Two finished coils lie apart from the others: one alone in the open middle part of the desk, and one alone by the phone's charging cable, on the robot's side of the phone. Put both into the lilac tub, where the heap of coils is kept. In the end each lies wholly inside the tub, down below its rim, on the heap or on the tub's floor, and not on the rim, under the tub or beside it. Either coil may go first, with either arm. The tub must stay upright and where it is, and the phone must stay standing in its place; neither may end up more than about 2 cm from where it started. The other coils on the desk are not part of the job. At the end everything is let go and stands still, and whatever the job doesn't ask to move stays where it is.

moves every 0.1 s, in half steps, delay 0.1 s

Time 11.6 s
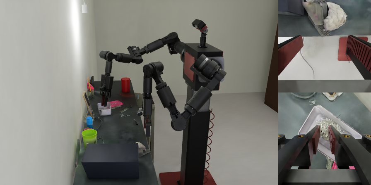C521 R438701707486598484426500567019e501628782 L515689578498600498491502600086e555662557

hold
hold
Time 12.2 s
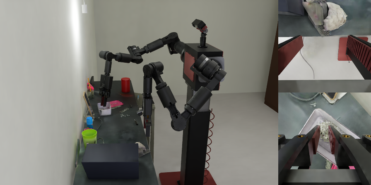C521 R436700703485597481422500563019e502626780 L515689578498600498491502600086e555662557

R468496396481476516500e511478457
R488498450492490506500e506490481
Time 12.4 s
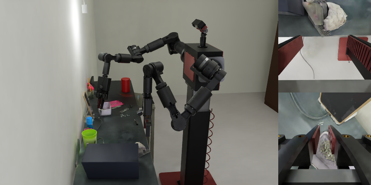C521 R432700690482594472415500553019e503624775 L515689578498600498491502600086e555662557

R499500489
hold
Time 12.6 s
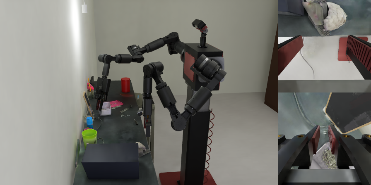C521 R431700686482593469414500551019e503623773 L515689578498600498491502600086e555662557

hold
hold
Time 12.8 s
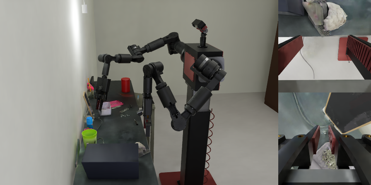C521 R431700686482593469414500551019e503623773 L515689578498600498491502600086e555662557

R500510500
R498518499
R497522500
R500522500
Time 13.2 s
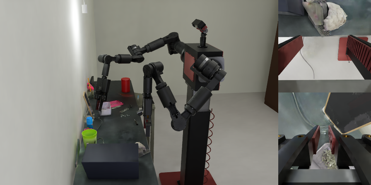C521 R431701686482593469414500551019e503623772 L515689578498600498491502600086e555662557

R499524502
R499524502
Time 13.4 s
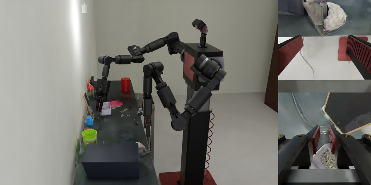C521 R431703686482593469414500551019e504623772 L515689578498600498491502600086e555662557

R499522502
R498522499
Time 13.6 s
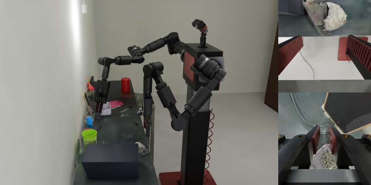C521 R431705686482593469414500551019e504624772 L515689578498600498491502600086e555662557

R498522499
R500522500
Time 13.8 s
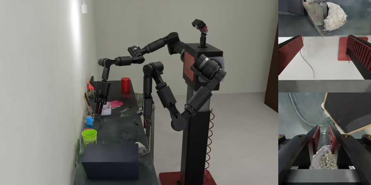C521 R430708686482593469414500551019e504625771 L515689578498600498491502600086e555662557

R500522500
R499524502
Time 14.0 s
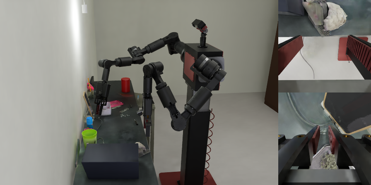C521 R430710686482593469414500551019e505625771 L515689578498600498491502600086e555662557

R500520500
R500514500
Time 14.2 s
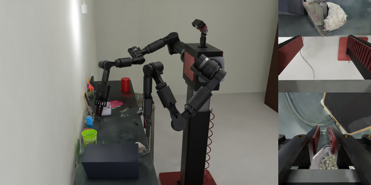C521 R430712686482593469414500551019e505626771 L515689578498600498491502600086e555662557

R500510500
R500508500
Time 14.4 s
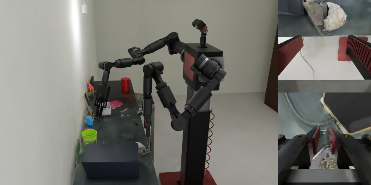C521 R430713686482593469414500551019e505626770 L515689578498600498491502600086e555662557

R500508500
R500508500
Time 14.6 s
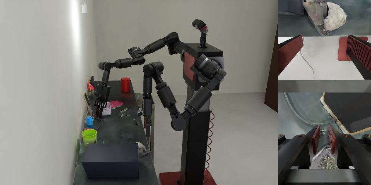C521 R430714686482593469414500551019e505626770 L515689578498600498491502600086e555662557

R500506500500500500481
R500502500500500500481
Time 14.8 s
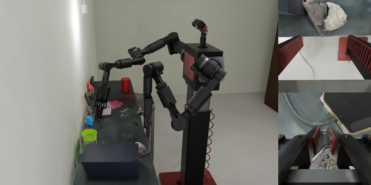C521 R430715686482593469414500551015e506626770 L515689578498600498491502600086e555662557

R500500500500500500489
hold
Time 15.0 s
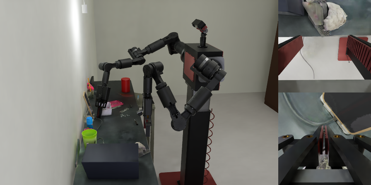C521 R430715686482593469414500551003e506626770 L515689578498600498491502600086e555662557

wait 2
R499490502
R500478500
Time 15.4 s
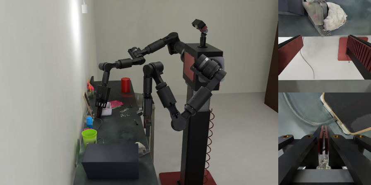C521 R430715686482593469414500551003e506626770 L515689578498600498491502600086e555662557

R500474500
R499472502
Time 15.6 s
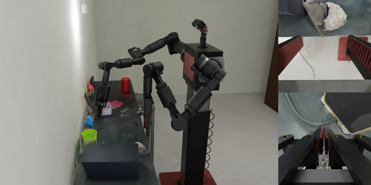C521 R431713686482593469414500551003e505626771 L515689578498600498491502600086e555662557

R500472500
R500472500
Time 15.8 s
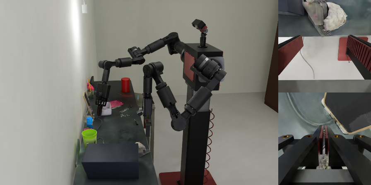C521 R431710687482593469414500551003e505626771 L515689578498600498491502600086e555662557

R500472500
R499472502
